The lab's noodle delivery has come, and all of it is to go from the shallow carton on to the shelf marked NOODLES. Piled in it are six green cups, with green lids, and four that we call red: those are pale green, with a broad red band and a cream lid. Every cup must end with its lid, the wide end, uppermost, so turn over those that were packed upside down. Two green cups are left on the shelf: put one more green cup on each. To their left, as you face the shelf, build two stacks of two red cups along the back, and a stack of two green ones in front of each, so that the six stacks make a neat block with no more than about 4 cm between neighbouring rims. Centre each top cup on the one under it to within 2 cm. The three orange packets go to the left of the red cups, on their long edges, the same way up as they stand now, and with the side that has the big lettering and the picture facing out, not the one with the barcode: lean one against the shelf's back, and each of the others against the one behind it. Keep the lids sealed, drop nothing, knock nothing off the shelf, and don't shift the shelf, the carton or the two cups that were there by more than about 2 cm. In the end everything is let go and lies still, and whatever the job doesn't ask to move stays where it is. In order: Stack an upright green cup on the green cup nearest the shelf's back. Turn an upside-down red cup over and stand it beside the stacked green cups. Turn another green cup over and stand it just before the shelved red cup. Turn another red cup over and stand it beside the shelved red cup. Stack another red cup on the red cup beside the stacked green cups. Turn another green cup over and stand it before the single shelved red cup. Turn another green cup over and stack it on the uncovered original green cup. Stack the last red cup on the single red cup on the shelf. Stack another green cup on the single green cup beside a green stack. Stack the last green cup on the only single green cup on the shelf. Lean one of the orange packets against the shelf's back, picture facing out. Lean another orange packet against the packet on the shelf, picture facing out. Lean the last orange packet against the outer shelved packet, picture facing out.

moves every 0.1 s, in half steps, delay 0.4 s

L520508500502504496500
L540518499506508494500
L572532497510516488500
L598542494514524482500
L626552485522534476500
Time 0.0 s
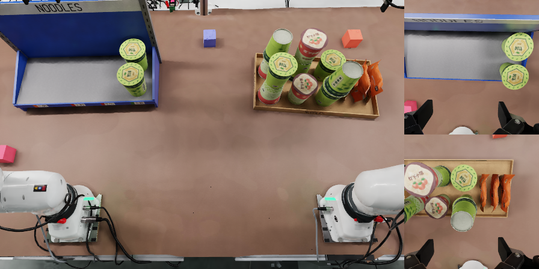C571 R638650398496599485600503495090e631594292 L374640396501600493600499504090e367592285

L645558477529540471500
L657564469533548465500
L659568465537552463500
L659570465539556459500
L657570467543558457500
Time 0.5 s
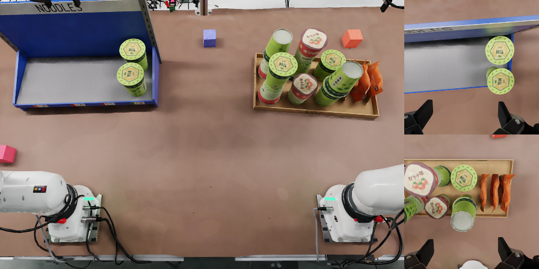C571 R638650398496599485600503495090e631594292 L390647400509600500599491491090e369591282

L657570469543560457500
L655568471545560457500
L657568475545562455500
L656566479547562455500
L656568487545560457500
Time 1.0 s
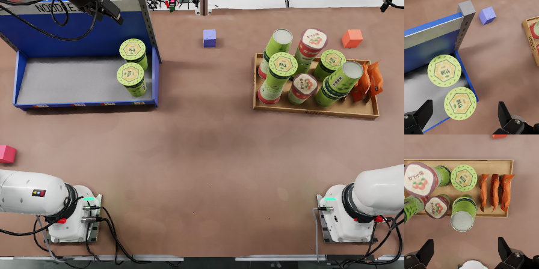C571 R638650398496599485600503495090e631594292 L419659398535593513587474458090e370590272

L658570497545558457500
L660570503543556459500
L664570509541554459500
L670566516539552461500
L678562516535550463500
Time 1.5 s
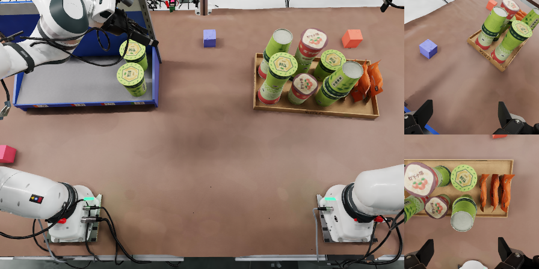C571 R638650398496599485600503495090e631594292 L453673393570570514547471417090e372591275

L682560518531544465500
L684560518527538467500
L684560518518524476500
L684560518510512484500
L686560518506504490500
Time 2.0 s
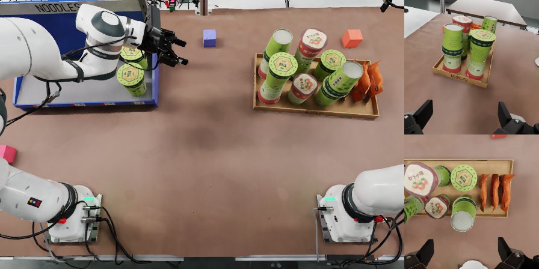C571 R638650398496599485600503495090e631594292 L482688390587550501509486401090e381597295

L686560516504500492500
L680558516504498492500
L674560518502496494500
L654554521502494494500
L640546523500494494500
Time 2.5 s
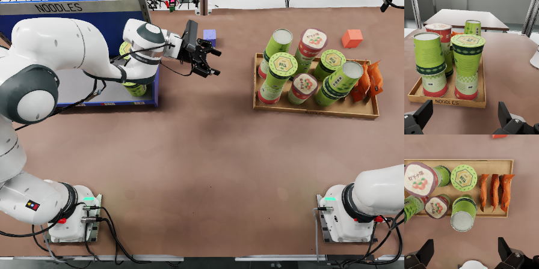C571 R638650398496599485600503495090e631594292 L510701389591541491493494400090e393610312

L618534522500494494500
L602526522498494496500
L584518520
L574514518
L550508515
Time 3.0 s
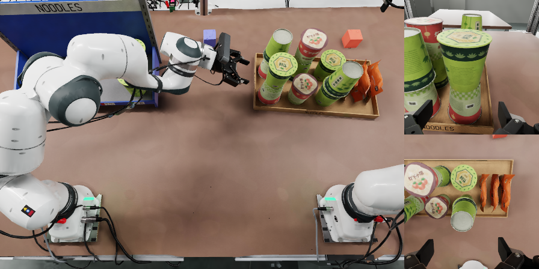C571 R638650398496599485600503495090e631594292 L539713387591541491492496400090e409628319

L532502515
L518500514
L510498512
L508496510
L508498506
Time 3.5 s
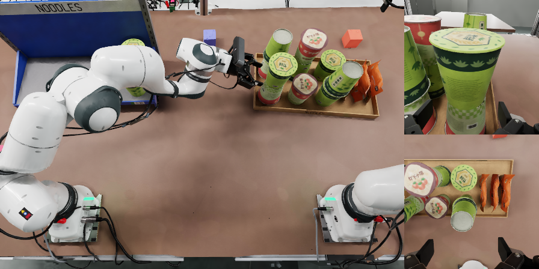C571 R638650398496599485600503495090e631594292 L554718388592538492494495400090e417641320

L506500504
L506502502
L504504500
hold
hold
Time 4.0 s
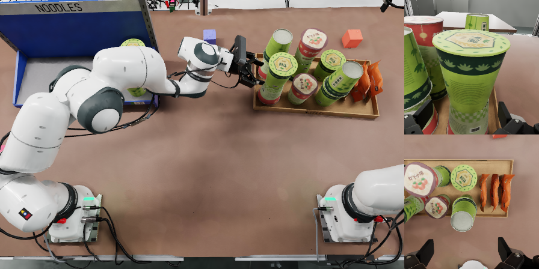C571 R638650398496599485600503495090e631594292 L555718390592538493494496400090e418643321

hold
hold
hold
hold
hold
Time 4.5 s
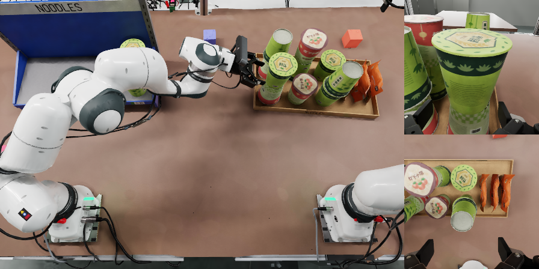C571 R638650398496599485600503495090e631594292 L556718390592539493494496400090e419644320

L516500496502502496500
L534504495502502494500
L550508493502502492500
L556512493502502490500
L548512497502502490500
L542512501502502492500
L536508505502500492500
L532502505502500492500
L528500505502500492500
L524500502502500492500
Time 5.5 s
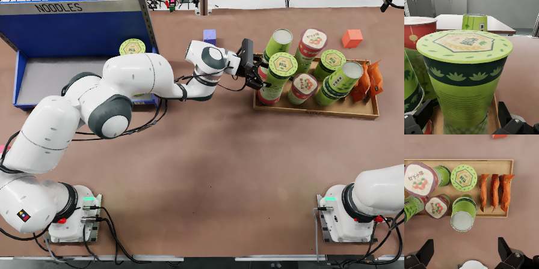C571 R638650398496599485600503495090e631594292 L562719388593537492493497400090e422649320

L524500500500500492500
L524502498500500492500
L520500498500500494500
L516500498
L510498500
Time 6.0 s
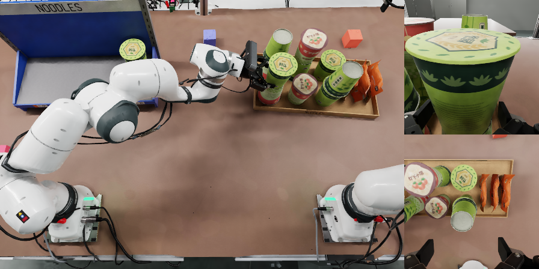C571 R638650398496599485600503495090e631594292 L567721388594534493492499400090e425657319

L506496502
L504494502
L504494500
L504496500
hold
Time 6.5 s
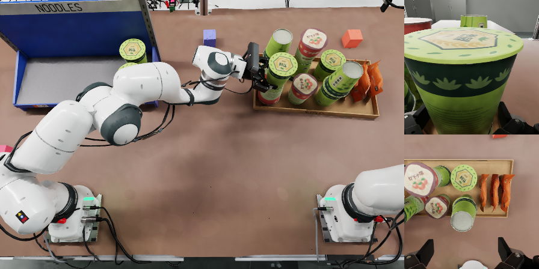C571 R638650398496599485600503495090e631594292 L570722388594533493492500400090e426660318

hold
hold
hold
hold
hold
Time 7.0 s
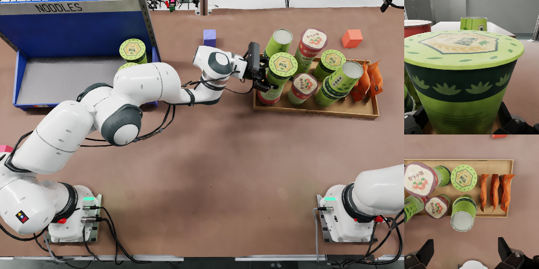C571 R638650398496599485600503495090e631594292 L570721387595532492492500400090e426661318

hold
hold
L500500498502500500460
L500500500502500500460
L498500498502500500460
L498502498500500500460
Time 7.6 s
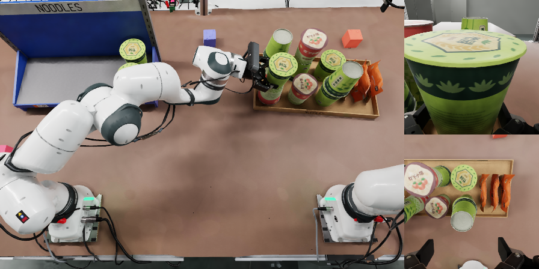C571 R638650398496599485600503495090e631594292 L570722388595531493492499400090e426661319

L498484498500500500460
L498466498500500500460
R484514498 L486448500
R466530495 L472430501
R440552491 L440434505500498502490
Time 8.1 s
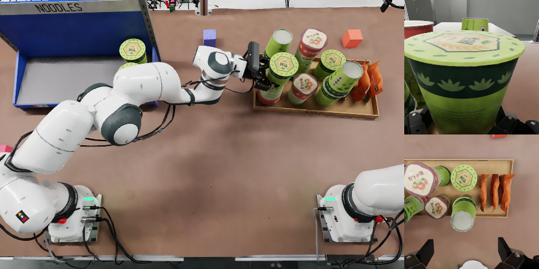C571 R638650398496599485600503495090e631594292 L570721388595531493493499400080e426661319

R418568486 L412446506500496502490
R394586478 L370460507500492502490
R377596469 L338470507498490502490
R365604461506486502500 L310474506496486502490
R361608457508468504500 L292474504496484504490
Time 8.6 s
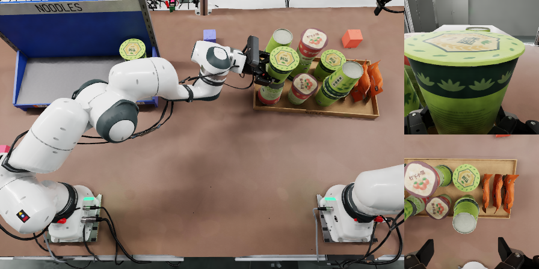C571 R634655399496599485600503496090e630594292 L568714391595530495494500400080e423655320

R361608453510446506500 L286472500498482504490
R363608453512428506500 L284468496498482502490
R369608455514414508500 L286468496498480500490
R373606459516404506500 L288466498496478500490
R379604461516404506500 L290466502498476498490
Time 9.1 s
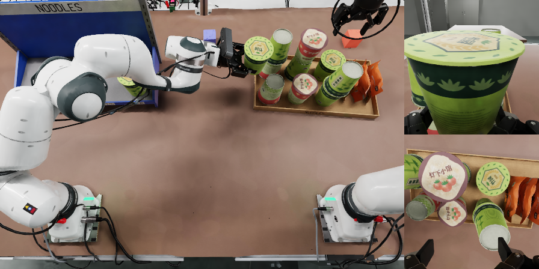C571 R611676397498599485600503507090e627593291 L542710399595531503503501400080e407634324

R385602466516406504500 L292464506498474498490
R401592474514420502500 L292462510500474496490
R414586484512432500500 L292460514500472496490
R436578493510446498500 L294458516500472494490
R452574501508458498500 L296456516500472494490
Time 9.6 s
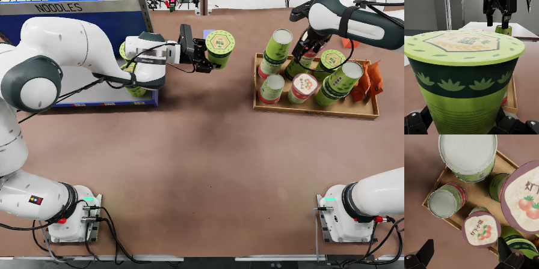C571 R583698391499600493581505558090e622593290 L506707403593533514515500401080e389615319

R472566503506470498500 L298454518502472494490
R486560506504480498500 L300454518502472494490
R496540506504488496500 L306454518502474494490
R500522506504492496500 L314454516502476494490
R502506506504494498500 L336458511502482494490
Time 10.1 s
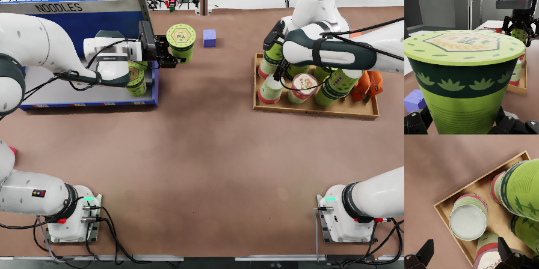C571 R568714387498600498554502584090e618595293 L470705408590534527529499404080e377604309

R500498504504494498500 L356460505502486494490
R502498504504494498500 L382468502500490494490
R502498502502494498500 L400474500500492494490
L428488501498492494490
L448500503498494494490
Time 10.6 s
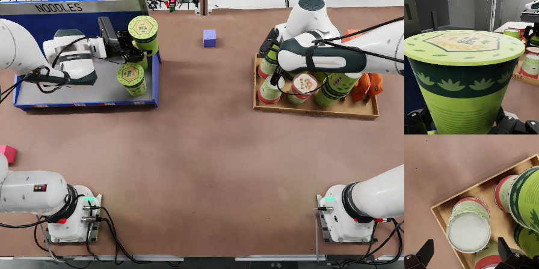C571 R567721388499600499550502587090e617596297 L436701415585533540542500409080e369599302

L470510501498496494490
L484516502498498494490
L490518504500498494490
L492516508502498494490
L490506510504498494490
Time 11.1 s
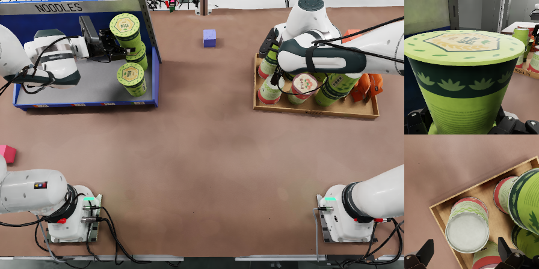C571 R567720388499600500548501588090e617596297 L422701417584533544546501411080e366598300

L488506510
L486504510
L486504508
L486504508
L486504508
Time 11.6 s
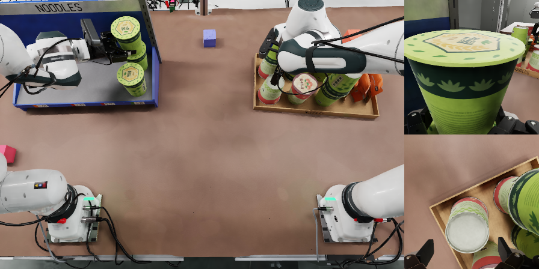C571 R567720388499600500547501588090e617596297 L422705417584533543546499411080e365599303

L490504508
L492504508
L494504506
L496504504
L498504502
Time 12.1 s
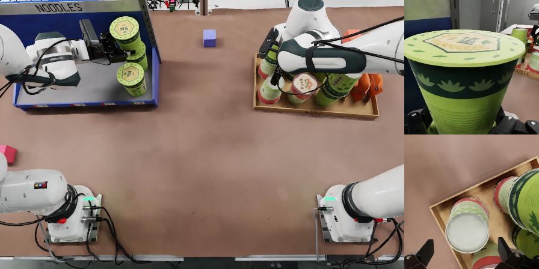C571 R567720388499600500547501588090e617596297 L421705417585531543545499411080e365599303

L498504502
L500504500
L500504500
L500504500
L500504500
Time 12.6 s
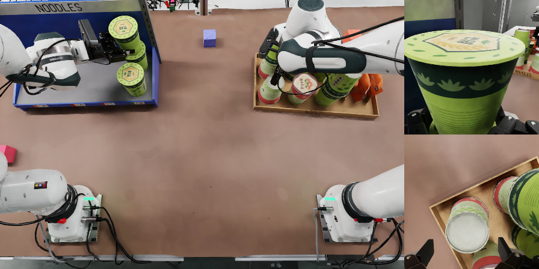C571 R567720388499600500547501588090e617596297 L420705418584530544547499412080e365600304

L500504500
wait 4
R500516500 L498504500498500502514
R500534500 L498504500498500502511
R500550500 L498504500498500502511
R500564502 L500500500498500500507
R498568506 L500486490
R496570510 L494478484500500498500
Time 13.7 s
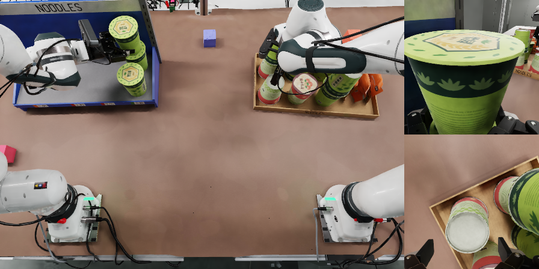C571 R567721388499600500547501588090e617596297 L420705418584530545547499412080e365600304

R494566514 L479474476500498498500
R494560514 L467474465500496500500
R494546514 L457464459500494500500
R496534514 L455456455502494500500
R496524514 L459450455504494500500
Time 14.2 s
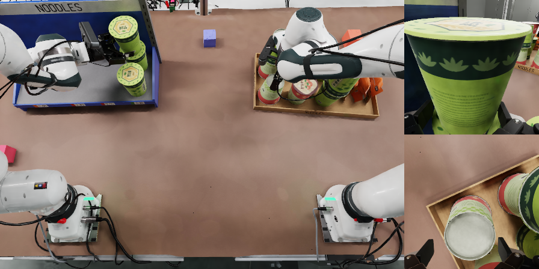C571 R567727386499600500546500589090e617597299 L418708418583533545548499412090e365600305

R496518514 L467450459
R496518514 L475454461504496498500
R496518514 L479458466
R494518512 L483462468502498498500
R494514510 L483464470
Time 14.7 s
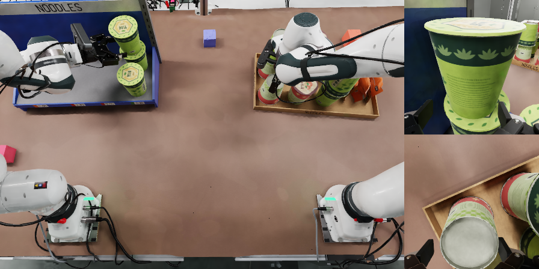C571 R567733386499600500545501589090e616599302 L411707416580534549552500415090e364598301

R494510510 L485464470502498498500
R494502506 L483464470
R496498504 L489466470
R498496500 L493468472
R502496498 L497470472
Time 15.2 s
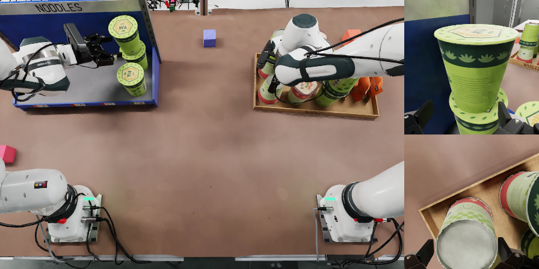C571 R567735387499600500547500588090e615600304 L407704414579535551554501416090e364596297

R504496496 L499472474
R504496496 L499474474
R504496496 L500476476
R504496496 L502480480
R504496496 L504488486
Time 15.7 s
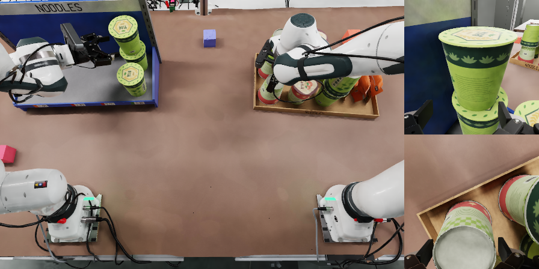C571 R566735388499600500547501588090e615600305 L405703413578535552555502417090e364595294

R504496496 L504496494
R504496496 L504504500
R502496496 L502506504
R502496496 L502506506
R502496496 L500506506
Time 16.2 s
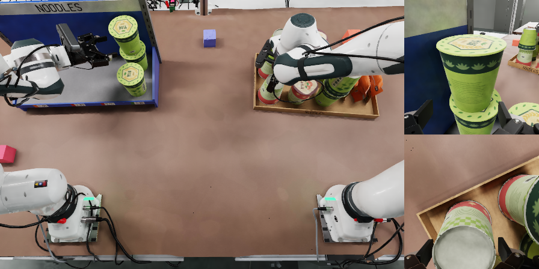C571 R566735389499600500547501588090e615600305 L405699410578533553555502417090e364594290

R502496496 L500506506
R502496496 L500504508
R502496498 L500504508
R502496498 L500504508
R502498498 L500504508
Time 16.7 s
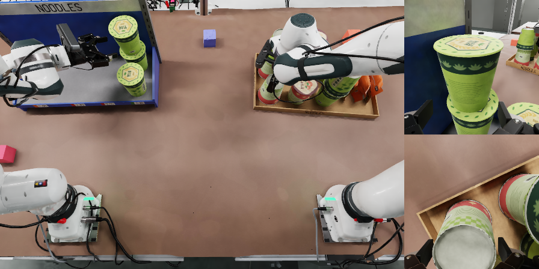C571 R567735388499600500547501588090e615600305 L405699409579533552555501416090e364594290

L500502508
L500502506
hold
hold
hold
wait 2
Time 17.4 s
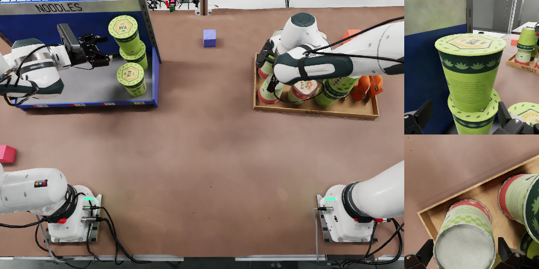C571 R567735388499600500547501588090e615600305 L405700410579533552555501416090e364594291

hold
R498500500502500500460
R500500500502500500460
R498500500502500500460
R498502500500502500460
R498490502500502500460
R496474502500502500460
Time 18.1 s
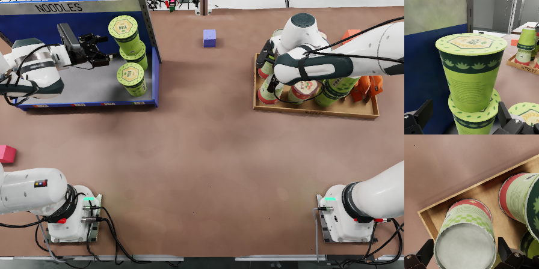C571 R567735388500600500547500588083e615600304 L405700410579533552554501416090e364594291

R494452502 L502492482496498496500
R492432500 L507486466490498492500
R476420494504496498490 L511476442482498486500
R456416487510490496490 L512468420474498479500
R424426476520480490490 L518458396461498473500
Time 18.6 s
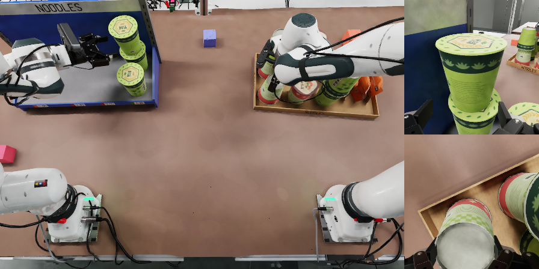C571 R567734388500600500547500588075e615599303 L405700410579533552554501416090e364594291

R403438468526472487490 L521450378451496467500
R377446455538462481490 L531448367439496461500
R361448453546454477490 L539450359431496457500
R357450453555448475490 L549458361425498456500
R359448455557444475490 L555464367421498456500
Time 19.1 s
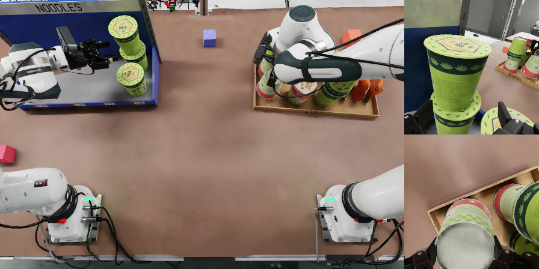C571 R563723388502600506543494590075e616596297 L408698403582531547553486417090e364593287

R365448459557442475490 L569474379417500458500
R371448465557444473490 L578482388415500462500
R375448469557444473490 L592490402415502466500
R373450471557446471490 L602494412415504470500
R363452473557446471490 L603494432423506474500
